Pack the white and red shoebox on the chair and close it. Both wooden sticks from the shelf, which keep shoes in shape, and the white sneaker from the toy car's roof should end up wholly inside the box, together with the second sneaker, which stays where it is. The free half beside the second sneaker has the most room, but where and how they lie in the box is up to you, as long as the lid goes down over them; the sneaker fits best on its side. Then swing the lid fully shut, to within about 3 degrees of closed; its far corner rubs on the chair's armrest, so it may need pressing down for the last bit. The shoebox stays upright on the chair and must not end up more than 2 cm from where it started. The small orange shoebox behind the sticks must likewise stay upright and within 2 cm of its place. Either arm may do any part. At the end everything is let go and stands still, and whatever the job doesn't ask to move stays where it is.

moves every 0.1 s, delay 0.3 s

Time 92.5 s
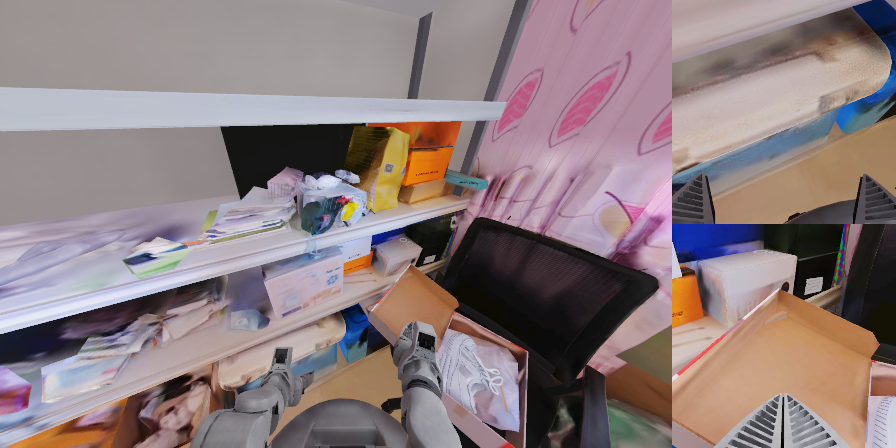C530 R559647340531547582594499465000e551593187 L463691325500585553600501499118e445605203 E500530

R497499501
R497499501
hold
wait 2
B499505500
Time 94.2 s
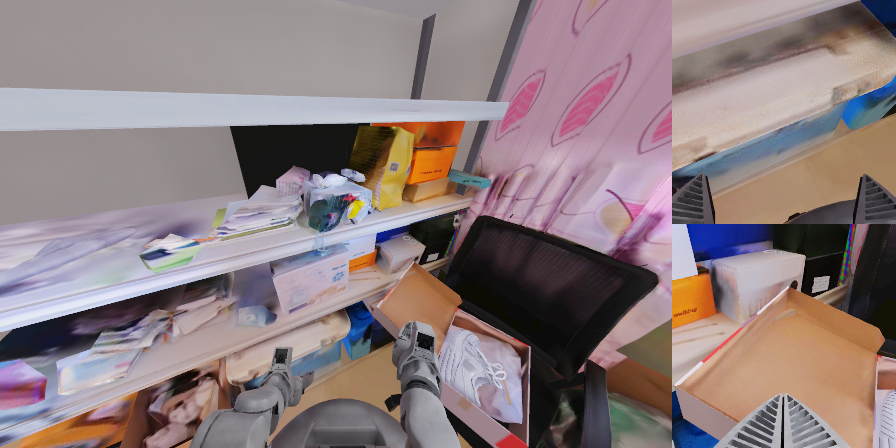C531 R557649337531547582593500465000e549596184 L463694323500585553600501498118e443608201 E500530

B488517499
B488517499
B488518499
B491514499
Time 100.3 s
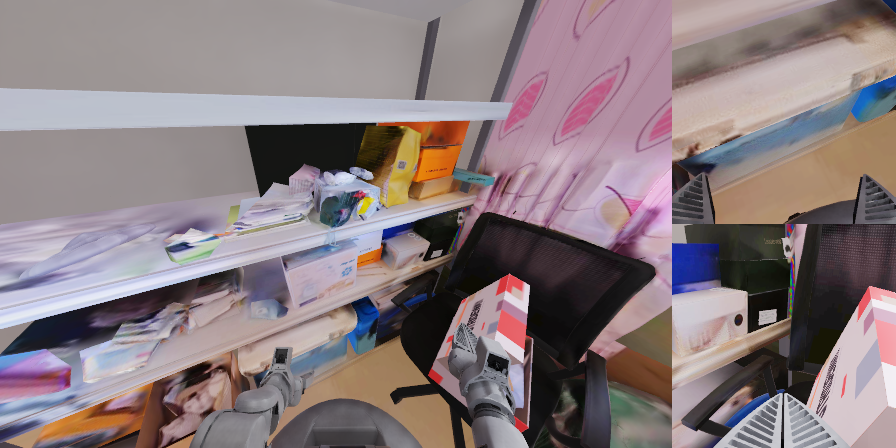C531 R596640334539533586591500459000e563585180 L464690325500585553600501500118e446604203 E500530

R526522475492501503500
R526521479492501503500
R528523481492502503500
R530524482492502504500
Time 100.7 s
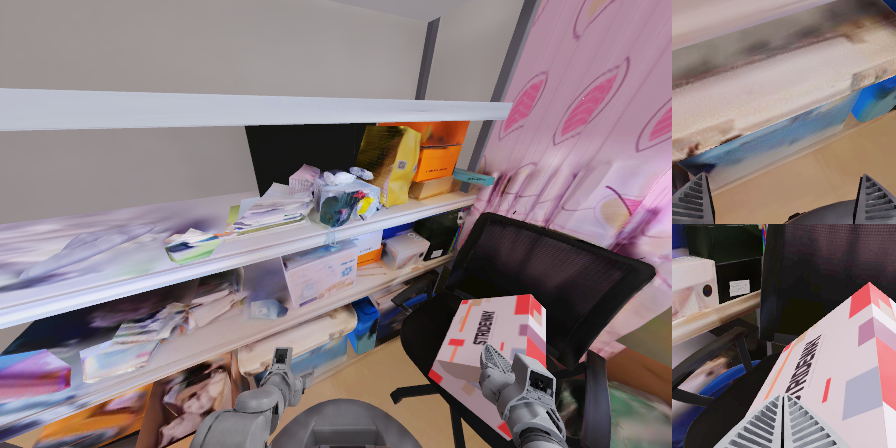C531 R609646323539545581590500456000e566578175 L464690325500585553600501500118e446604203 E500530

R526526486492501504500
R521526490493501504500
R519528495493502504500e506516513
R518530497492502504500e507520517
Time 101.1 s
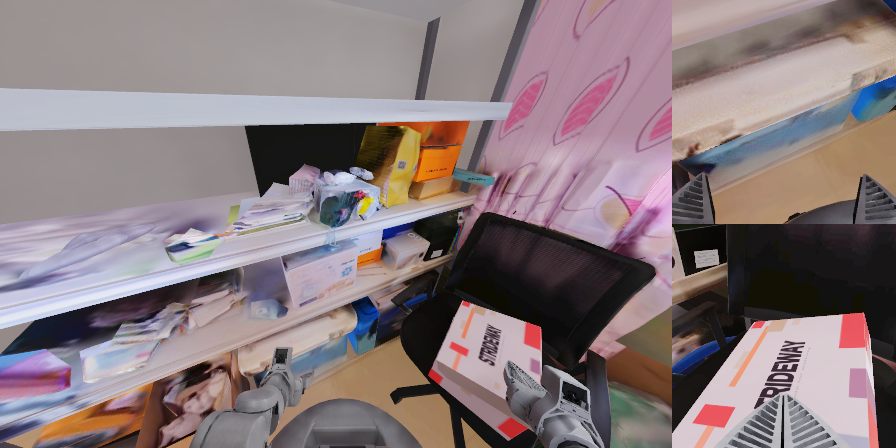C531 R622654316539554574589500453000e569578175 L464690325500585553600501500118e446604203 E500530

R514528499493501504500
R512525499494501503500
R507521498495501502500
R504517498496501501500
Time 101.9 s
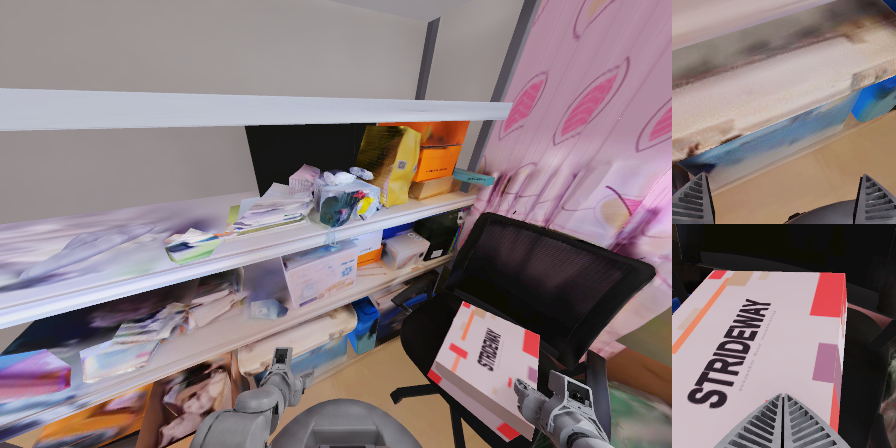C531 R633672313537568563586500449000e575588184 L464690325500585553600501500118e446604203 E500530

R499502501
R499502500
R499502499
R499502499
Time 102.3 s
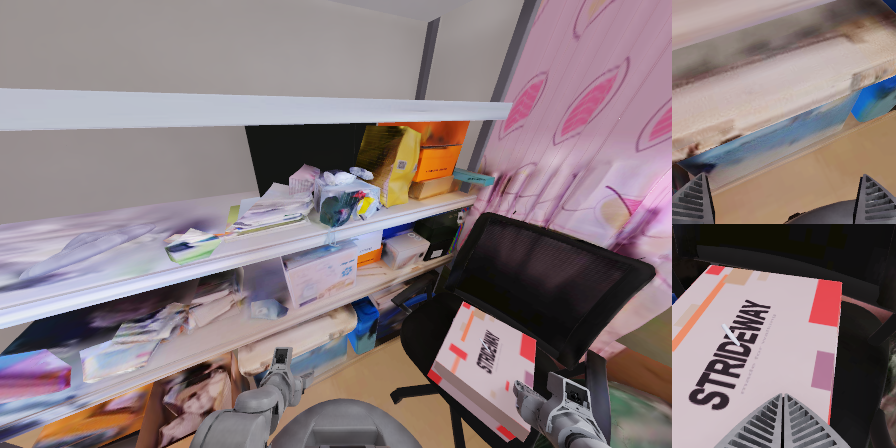C531 R633674313537569563586500449000e575588184 L464690325500585553600501500118e446604203 E500530

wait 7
R500501500
hold
hold
hold
R500506500
R500507500
R500504502
R500502503
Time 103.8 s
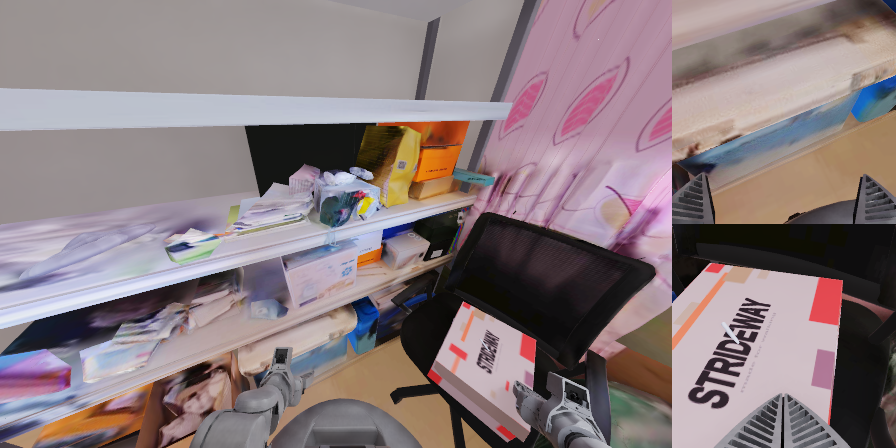C531 R633675312537569562586500449000e575589185 L464690325500585553600501500118e446604203 E500530

R500502502
R500502502
R500502502
R500501502
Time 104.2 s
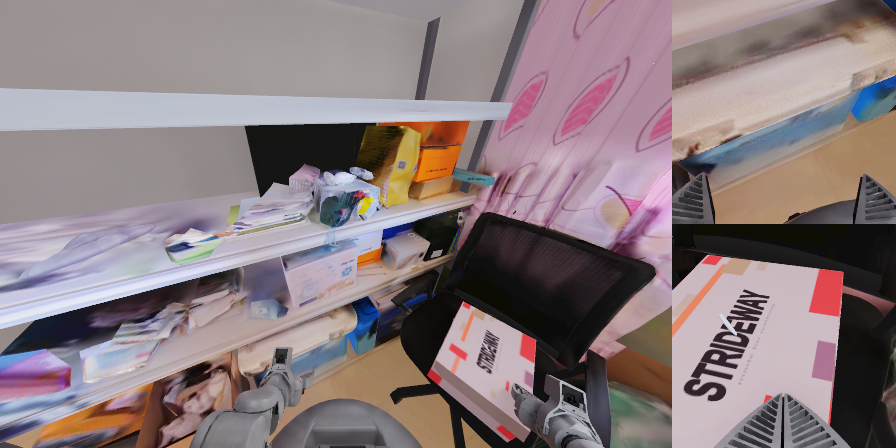C531 R633678312536570562586500449000e575589185 L464690325500585553600501500118e446604203 E500530

R499501501
hold
R499501501
hold
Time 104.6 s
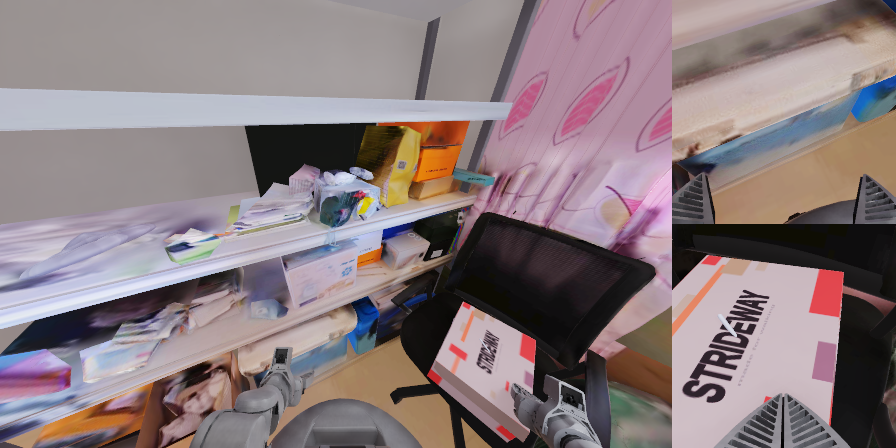C531 R633678312537569562586500449000e575589185 L464690325500585553600501500118e446604203 E500530

hold
R499501501
R499502500
hold
R500500500
hold
R500499499
R499499499
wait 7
R500488500
R500477499
R494469490500500500540
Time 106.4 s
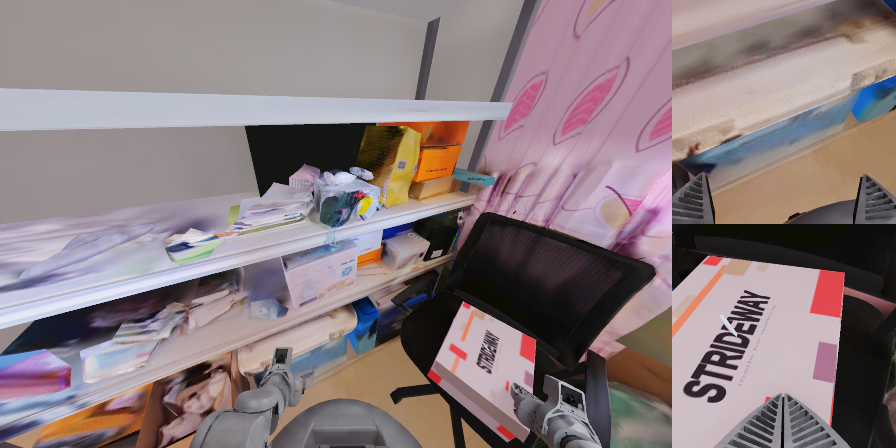C531 R633678313537569562586500449000e575589185 L464690325500585553600501500118e446604203 E500530

R488465480500501500540
R483467471500501500540
R481469466499500500526
R485473468499500500515
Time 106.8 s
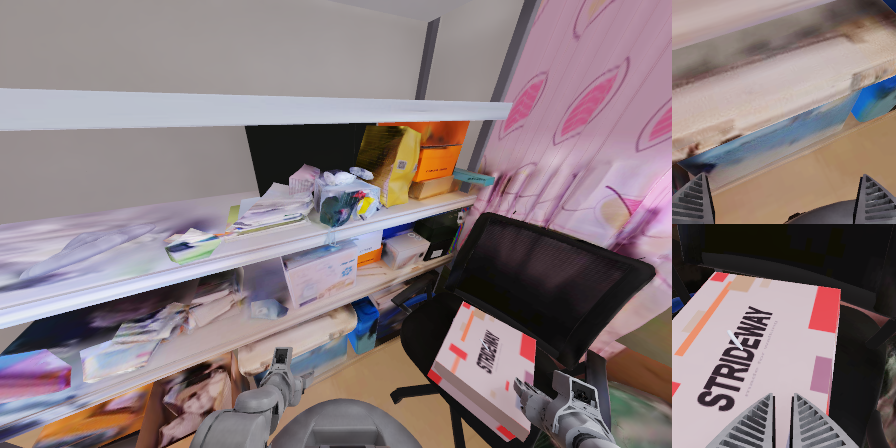C531 R633670312536569563586500450013e575586182 L464690325500585553600501500118e446604203 E500530

R487476472500501500505
R491482480e482471486
R494488487
R496492492
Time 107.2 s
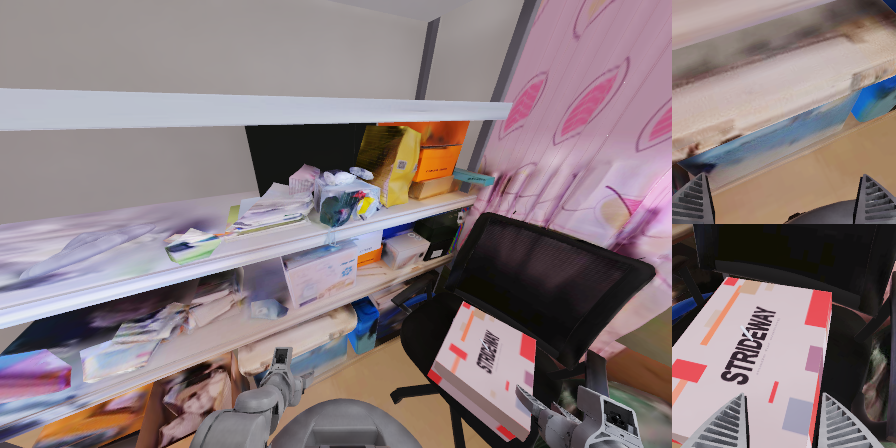C531 R625656298536570562586500449059e568571170 L464690325500585553600501500118e446604203 E500530

R497494495
R499496498
R500497501
R500498502
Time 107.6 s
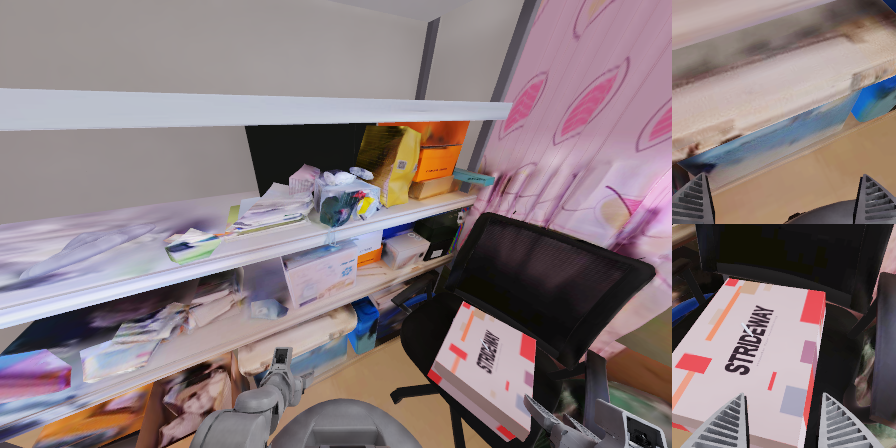C531 R622652293537570562586500449059e564563167 L464690325500585553600501500118e446604203 E500530

R500498502
R501499502
R501499502
R501499502
R500498502
R500498502
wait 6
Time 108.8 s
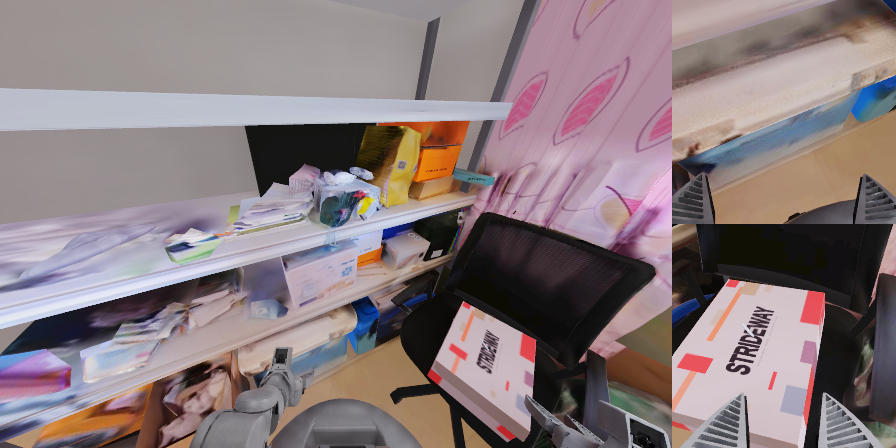C531 R622651293537569562586500449059e563561166 L464690325500585553600501500118e446604203 E500530

hold
hold
hold
hold
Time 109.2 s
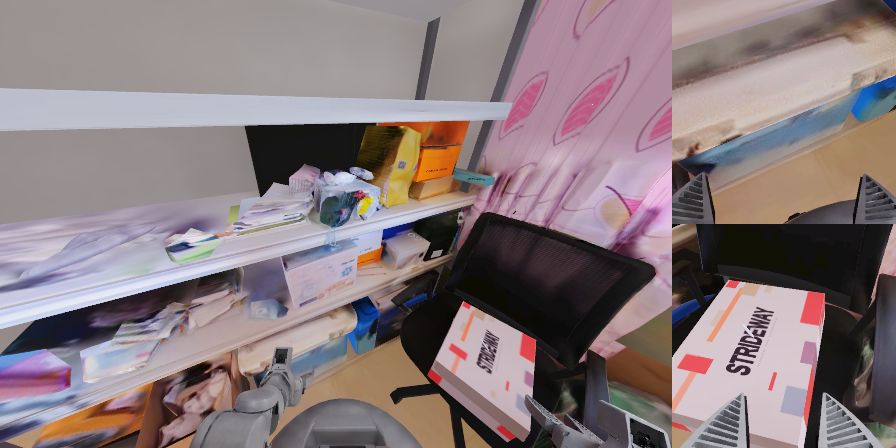C531 R622651293537569562586500449059e563561166 L464690325500585553600501500118e446604203 E500530

hold
hold
hold
hold
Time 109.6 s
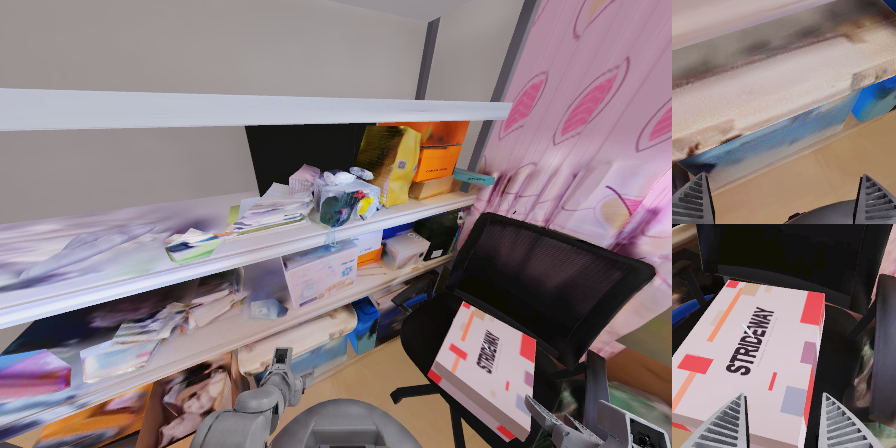C531 R622651293537569562586500449059e563561166 L464690325500585553600501500118e446604203 E500530

done
